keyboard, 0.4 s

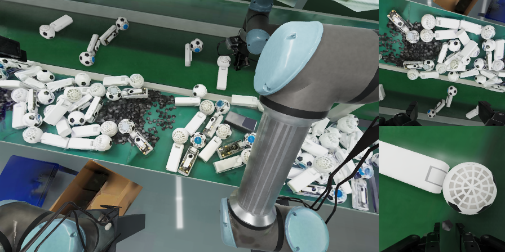R 253 743 632, -1 100 -1, -21 0 98, 26. L -377 326 287, -2 88 48, -100 1 -5, 88. Camera 760, 3 92 39, 100 -3 0

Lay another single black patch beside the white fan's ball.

R> a42 r58 s32 q2 x3
